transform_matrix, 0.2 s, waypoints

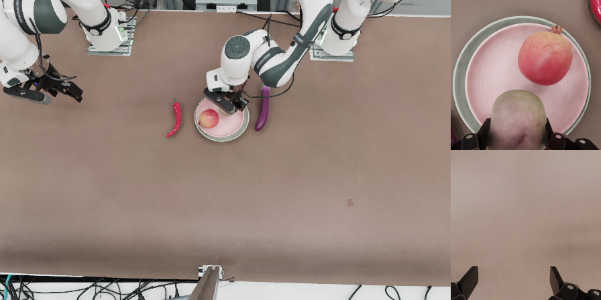R 410 -519 207, 0 0 -100, -23 -97 0, 89. L 366 43 91, -2 -6 -100, -59 -80 6, 64. Camera 873 32 1037, -32 0 -95, -2 100 0
right matrix: 0.974 -0.225 0.001 0.410 -0.225 -0.974 0.002 -0.519 0.001 -0.002 -1.000 0.207; gripper: 0.089
left matrix: 0.807 -0.590 -0.024 0.366 -0.590 -0.805 -0.062 0.043 0.017 0.064 -0.998 0.091; gripper: 0.064

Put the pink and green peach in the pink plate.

right matrix: 0.974 -0.225 0.001 0.410 -0.225 -0.974 0.002 -0.518 0.001 -0.003 -1.000 0.207
left matrix: 0.791 -0.611 -0.023 0.369 -0.611 -0.789 -0.061 0.041 0.019 0.063 -0.998 0.079; gripper: 0.024
